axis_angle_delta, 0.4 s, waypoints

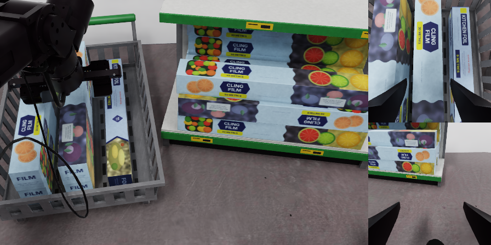R 240 -314 111, 97 -4 -26, -4 -100 -1, 92. L 522 164 136, 51 6 -86, 9 -100 -1, 63. Camera -48 18 617, 71 -6 -70, -8 -100 0

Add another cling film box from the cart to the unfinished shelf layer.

right position: 0.0 0.0 0.0
left position: 0.3 -0.1 -0.3; rotation: -0.60 -0.19 -0.78 0.6; gripper: 6.4
